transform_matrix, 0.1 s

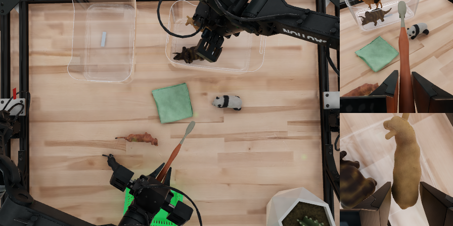R 257 -103 60, 16 31 -94, 87 -48 -1, 29. L -107 24 177, 66 -42 -62, -53 -85 1, 13. Camera 0 2 870, 4 1 -100, -2 -100 -1
right matrix: 0.458 0.875 0.156 0.257 0.819 -0.484 0.310 -0.103 0.346 -0.014 -0.938 0.060; gripper: 0.029
left matrix: 0.530 -0.533 0.660 -0.107 -0.327 -0.846 -0.421 0.024 0.782 0.007 -0.623 0.177; gripper: 0.013

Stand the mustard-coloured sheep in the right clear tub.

right matrix: 0.457 0.876 0.156 0.257 0.819 -0.482 0.311 -0.103 0.348 -0.015 -0.938 0.049; gripper: 0.000
left matrix: 0.531 -0.533 0.659 -0.108 -0.327 -0.846 -0.420 0.025 0.781 0.008 -0.624 0.177; gripper: 0.000
